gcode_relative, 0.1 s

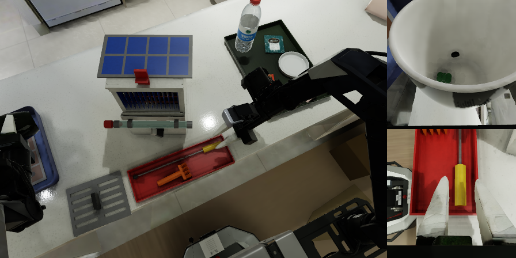R 358 -115 56, 4 79 -62, 100 -5 0, 26. L 592 374 118, 98 -3 -18, 17 -25 95, 84. Camera 174 48 717, 34 -16 -93, -42 -91 0

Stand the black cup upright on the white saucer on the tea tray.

T1 G91 G1 X0.0 Y0.0 Z0.0 A0.0 B0.0 C0.0 S26.7
T2 G91 G1 X0.0 Y0.0 Z0.0 A-7.4 B0.3 C1.4 S58.2
